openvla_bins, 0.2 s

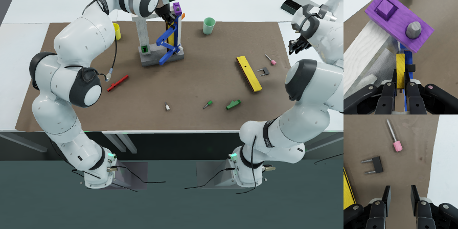R 654 -335 1071, 0 31 95, 100 -8 3, 31. L -16 -461 997, 23 13 96, 77 58 -26, 13. Camera 1034, 0 -40 -92

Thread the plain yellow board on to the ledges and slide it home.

128 128 128 128 128 128 92 130 126 129 128 128 128 0
